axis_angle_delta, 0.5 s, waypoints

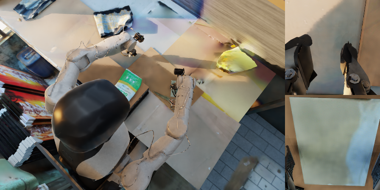R 587 -96 10, 16 15 -98, 63 -78 -2, 102. L 551 326 54, 22 10 -97, -3 -99 -10, 31. Camera 125 -174 1198, 20 19 -96, 68 -73 0

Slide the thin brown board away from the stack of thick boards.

right position: -1.4 -1.8 4.9; rotation: -0.01 -0.15 0.99 9.4; gripper: 10.0
left position: 0.0 -0.2 -0.1; rotation: -0.89 0.15 -0.43 0.4; gripper: 3.0
